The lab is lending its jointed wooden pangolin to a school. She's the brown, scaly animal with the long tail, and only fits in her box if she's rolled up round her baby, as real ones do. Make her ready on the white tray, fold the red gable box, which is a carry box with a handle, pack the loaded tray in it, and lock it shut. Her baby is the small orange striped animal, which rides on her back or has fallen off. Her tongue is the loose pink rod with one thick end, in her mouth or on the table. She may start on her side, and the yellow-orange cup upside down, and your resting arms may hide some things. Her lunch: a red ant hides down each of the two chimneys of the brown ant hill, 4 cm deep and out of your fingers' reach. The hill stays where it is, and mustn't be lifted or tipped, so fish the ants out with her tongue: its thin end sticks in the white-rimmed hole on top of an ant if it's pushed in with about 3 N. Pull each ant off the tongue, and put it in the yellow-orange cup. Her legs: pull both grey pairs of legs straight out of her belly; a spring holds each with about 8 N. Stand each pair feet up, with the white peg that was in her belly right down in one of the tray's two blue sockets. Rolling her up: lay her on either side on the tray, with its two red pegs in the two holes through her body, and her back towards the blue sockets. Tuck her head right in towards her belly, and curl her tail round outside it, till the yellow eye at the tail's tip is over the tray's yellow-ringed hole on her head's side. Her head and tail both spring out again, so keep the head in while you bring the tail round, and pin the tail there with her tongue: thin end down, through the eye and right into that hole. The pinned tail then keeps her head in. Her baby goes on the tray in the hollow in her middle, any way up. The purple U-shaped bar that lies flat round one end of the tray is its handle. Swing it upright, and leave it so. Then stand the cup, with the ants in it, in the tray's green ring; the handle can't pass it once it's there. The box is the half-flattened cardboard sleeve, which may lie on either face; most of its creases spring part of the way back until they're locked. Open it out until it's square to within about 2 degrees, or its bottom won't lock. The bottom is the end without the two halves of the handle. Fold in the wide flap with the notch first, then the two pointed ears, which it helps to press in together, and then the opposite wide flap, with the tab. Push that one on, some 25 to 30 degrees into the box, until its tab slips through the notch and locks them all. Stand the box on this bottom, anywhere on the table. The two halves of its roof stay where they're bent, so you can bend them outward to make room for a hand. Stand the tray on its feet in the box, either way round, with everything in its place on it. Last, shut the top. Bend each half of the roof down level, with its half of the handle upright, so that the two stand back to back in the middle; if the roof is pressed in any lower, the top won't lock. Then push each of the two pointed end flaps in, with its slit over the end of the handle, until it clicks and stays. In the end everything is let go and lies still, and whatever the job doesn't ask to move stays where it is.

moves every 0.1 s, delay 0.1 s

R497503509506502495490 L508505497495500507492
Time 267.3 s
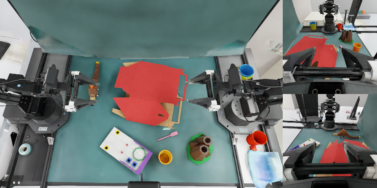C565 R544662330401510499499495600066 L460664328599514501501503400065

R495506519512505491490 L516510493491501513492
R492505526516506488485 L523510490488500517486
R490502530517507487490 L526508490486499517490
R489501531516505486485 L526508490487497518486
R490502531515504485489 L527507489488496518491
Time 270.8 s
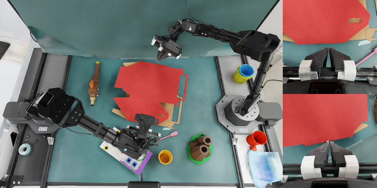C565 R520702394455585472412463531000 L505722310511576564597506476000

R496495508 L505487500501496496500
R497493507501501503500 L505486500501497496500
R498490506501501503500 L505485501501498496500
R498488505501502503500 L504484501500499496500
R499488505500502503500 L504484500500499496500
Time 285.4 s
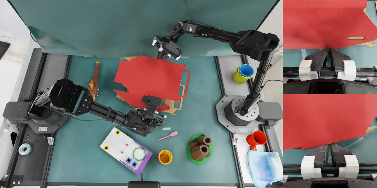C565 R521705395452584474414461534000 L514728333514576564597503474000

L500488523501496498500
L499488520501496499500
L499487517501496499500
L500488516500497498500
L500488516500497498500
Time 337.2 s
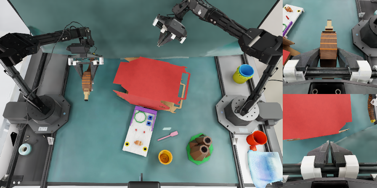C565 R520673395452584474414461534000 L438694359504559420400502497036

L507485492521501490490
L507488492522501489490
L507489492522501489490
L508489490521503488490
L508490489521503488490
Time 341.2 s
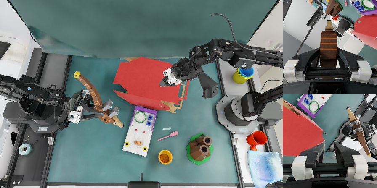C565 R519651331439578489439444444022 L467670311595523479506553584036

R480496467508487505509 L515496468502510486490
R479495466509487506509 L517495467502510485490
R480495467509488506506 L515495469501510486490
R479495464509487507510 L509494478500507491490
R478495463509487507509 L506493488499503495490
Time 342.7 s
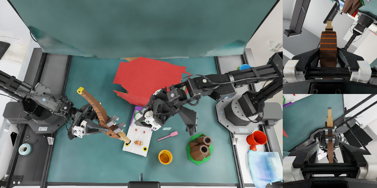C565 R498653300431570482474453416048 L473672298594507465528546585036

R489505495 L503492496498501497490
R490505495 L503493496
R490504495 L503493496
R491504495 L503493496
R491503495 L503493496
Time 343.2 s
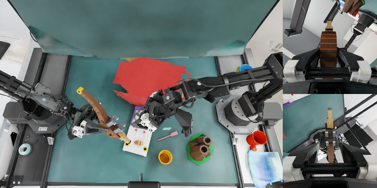C565 R495656299431570482474453416048 L473671298594506465528545584036

R493501495 L503493496
R495499496 L503493496
R497498496 L503493496
R497498496 L503493496
R497498496 L503493496
R497498496 L503493496
R497498496 L503493496
R497499498 L503493496
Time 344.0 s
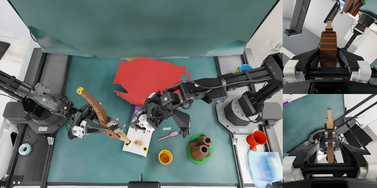C565 R494657298431570482474453415048 L473671298594506465528546584036

R498500498 L503493497
L503494497
L502496498
L502496498
L501496499
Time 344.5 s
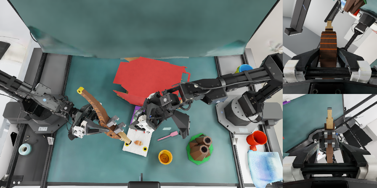C565 R493657298431570482475453415048 L473671298594505465529546584036

L501496499
L501496499
L501496499
L501496499
L501496499
L501496499
L501496499
L501497499
L501497499
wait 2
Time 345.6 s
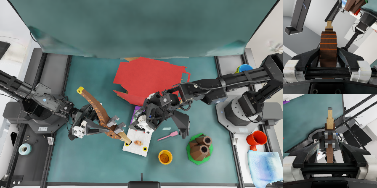C565 R493657298431570482475453415048 L474670297593504465529546584036

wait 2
R494506499
R487511497499501500500
R482514496
R482515495499502500500
R488510497
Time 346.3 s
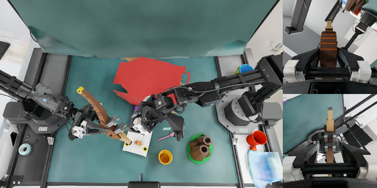C565 R489660297430570482474453416048 L474669297593504465530547583036

R490509497
R490508497
R492506497
R494505497
R495505498
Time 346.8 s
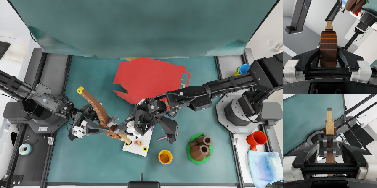C565 R484664296430569483473452416048 L474669297593504465530547583036

R495505498
R494505498
R494505498
R494505498
R497502498
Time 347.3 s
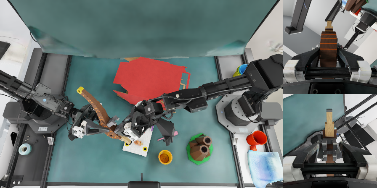C565 R482667295430570483473452416048 L474669297593504465530547583036

hold
hold
hold
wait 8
R500500500499500500460
R499499500499500500460
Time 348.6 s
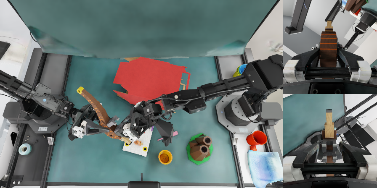C565 R481667295430569483473452416041 L474669297593504465530547583036

R500499500500500500465
R500500500500500499468
R500500500500500500468
R500500502500500500468
hold
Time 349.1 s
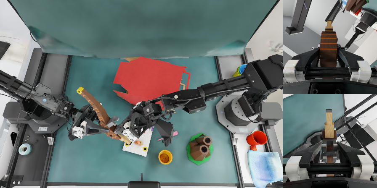C565 R481667294430570482473452416033 L474669297593504464530546583036

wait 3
R504496502
R508492502
R512489504
R515485504
R517482505
R518482503 L499503500
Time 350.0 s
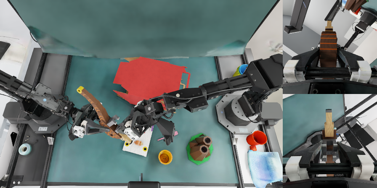C565 R483665295430570482473452416033 L474669298594503465529547583036

R518484503 L498503499
R517487503 L499501500
R517489502 L499502500
R517489502
R513493501 L499502501
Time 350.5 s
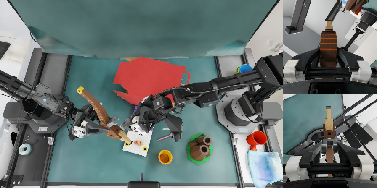C565 R489659297430569482473452417033 L474669297593504465530546584036

R508496501 L499502501
R506500500 L499502501
R505501500
R505501500 L498502500
R505501500 L498502500
R505500500
R505501500
R505500500
R505500500
R505500500
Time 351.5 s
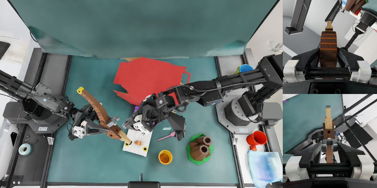C565 R490657297430569482473452417033 L474670297593504465530546584036

R505500500
R505500500
R504500499
R502501499
hold
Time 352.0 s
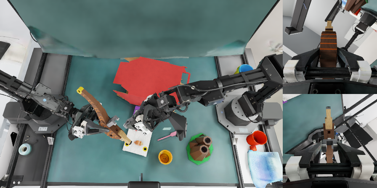C565 R491657297430569482474452416033 L474670297593504465529546584036

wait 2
R508506507497506495490
R515511514493512491490
R520513520491515488490
R520514523491516488490
R520514526492518488490
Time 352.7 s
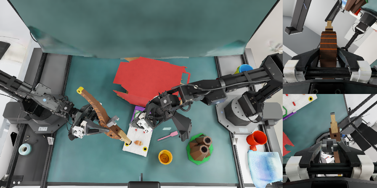C565 R496661300436575484459449425033 L474670297593504465530546583036

R520515526492518488490
R520515524493518488490
R519516524493519488490
R517517523493519488490
R516518522493518487490
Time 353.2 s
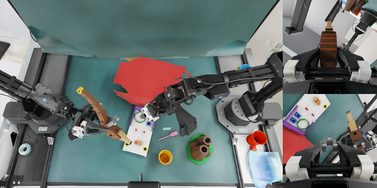C565 R505666308447584490432451446033 L473670297593504465530546583036

R513520521494518487490
R512521519494519487490
R509525517495519486490
R507530515495518485490
R504533513496518484490
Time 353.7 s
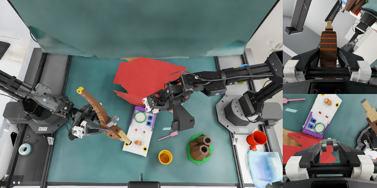C565 R511673315460592495413460471033 L473670297593504465530546583036

R502532512496519484490
R499532510497518485490
R496531510498518485490
R495531510499518485490
R495531509499519485490
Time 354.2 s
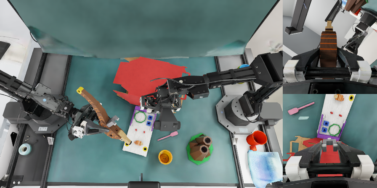C565 R512686318481598498402481498033 L474670297593504465530546583036

R495532510500519486490
R496532509500518486490
R496521508500512491490
R497518507500506495490
R497517505500502498490
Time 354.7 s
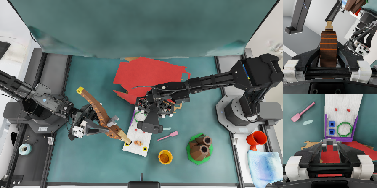C565 R512697320498600501402498521033 L473670297593504465530546583036

R497515505
R499516505
R501518504
R502519505
R502515505
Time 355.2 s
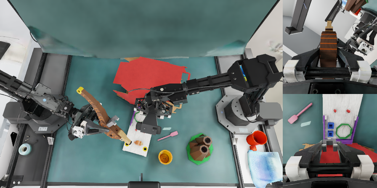C565 R511701320498600500402498521033 L473670297593504465530546583036

R502514505
R502515506
R502516506
R502516505
R502515505
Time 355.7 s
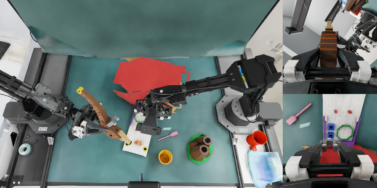C565 R511705320498600500402498521033 L473670297593504465530546583036

R502512505
R502509505
R502508505
R502508505
R502508505
R502508505
R502507505
R502507505
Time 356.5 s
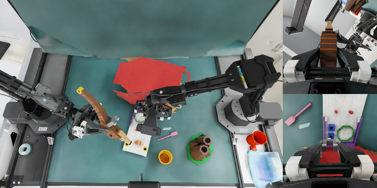C565 R511706320498600500402498521033 L473670297593504465530546583036

R501505504
R501505504
R501505503
R501504503
R501504503
R501504503
R501504503
R501503503
R501502502
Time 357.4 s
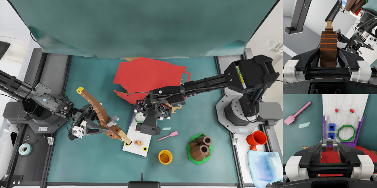C565 R511708321499600500402499522033 L473670297593504465530546583036

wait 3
R498503501500502501490
R496506501
R495507502500503502490
R497505502
R498504501
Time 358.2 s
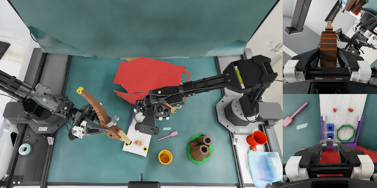C565 R511709322498600500403498525033 L473670297593504465530546583036

R499504501
R500504500
R500505500
R500503501
hold
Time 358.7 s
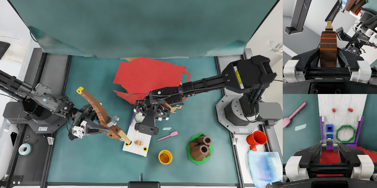C565 R510711322498600500403498525033 L473670297593504465530546583036

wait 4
R500502500
R500504500
R500505500
R500505500
R500505500
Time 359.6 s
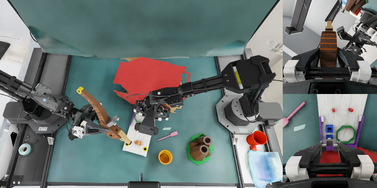C565 R510712322497600500403497525033 L473670297593504465530546583036

R500505500
R500505500
R500505500
R500503500
hold
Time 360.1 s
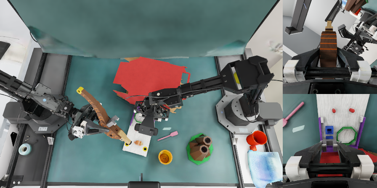C565 R510714322497600501403497525033 L473670297593504465530546583036

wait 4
R500502500
R500504500
R500505500
R500507500
R500507500
R500506500
R500507500
R500507500
R500504500500500500514
R499500500500500500506
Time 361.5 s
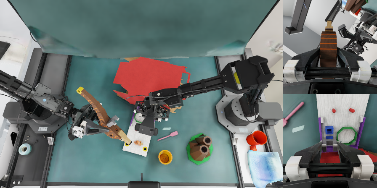C565 R510714322497600500403497525034 L473670297593504465530546583036

R500500500500500500514
R500498500500500500507
R499497500500500500505
R500497500
R500498500
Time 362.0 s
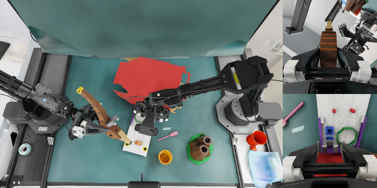C565 R510715322497600500403497525047 L473670297593504465530546583036

R499497500
R499497500
R499497500
R499487500
R499476500
R497467500
R494458499500500503500
R493454500500500504500
R494453499500500504500
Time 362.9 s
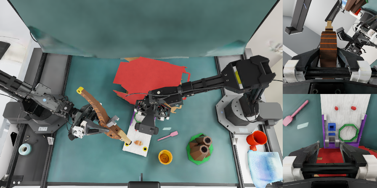C565 R512710322501600501403501525047 L473670297593504465530546583036

R494465499500499504500
R495475499500500504500
R494472496499493509500
R494462495499486513500
R495456493499482516500
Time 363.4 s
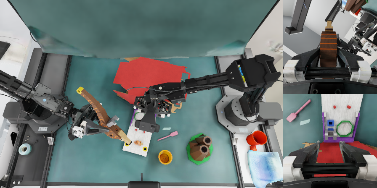C565 R511701322498600501402498521047 L473670297593504465530546583036

R498458492499482515500
R498460491500482515500
R499459489500482515500
R499459488501482515500
R499460488502481515500
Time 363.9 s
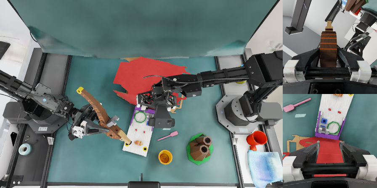C565 R509686321478598498403478495047 L473670297593504465530546583036

R499461488503481515500
R499462488503482515500
R497462487503482515500
R495463486504482515500
R492465485505482515500
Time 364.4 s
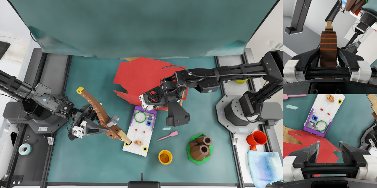C565 R508673318461592494414461467047 L473670297593504465530546583036

R491466485505482515500
R488466484505482515500
R485464484506483515500
R481464482506483515500
R479463481507482516500
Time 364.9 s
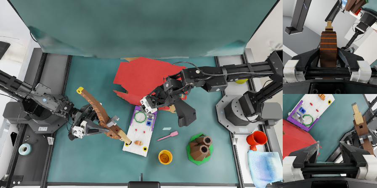C565 R504663314447584490434452442047 L473670297593504465530546583036

R476465481507483516500
R475468480508483515500
R474472480508484514500
R474473481509484514500
R474484482506488510500
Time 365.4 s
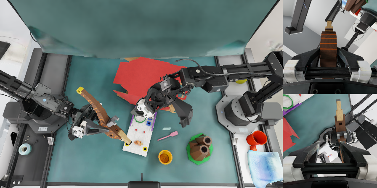C565 R495653308435574486461451422047 L473670297593504465530546583036

R476491483503492507500
R480496486501496504500
R484498488501497503500
R488497490500498503500
R490497491500498503500
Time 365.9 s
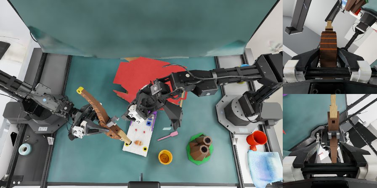C565 R487653305432571484470453417047 L473670297593504465530546583036

R491496492
R492495491
R492496491
R492495492
R494494491
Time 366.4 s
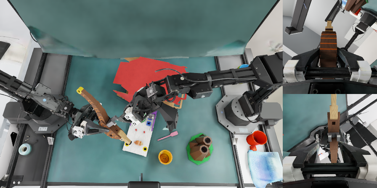C565 R484656304432571484471453417047 L473670297593504465530546583036

R496491492
R498489492
R498489492
R498489492
R498489492
R498489492
R498489492
R499492494
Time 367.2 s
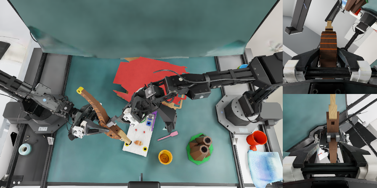C565 R483656303431571483472453417047 L473670297593504465530546583036

R499494495
R499494495
R499494496
R499494495
R499494496
R499494496
R499494496
R499494495
R499494496
R499495496
R499495496
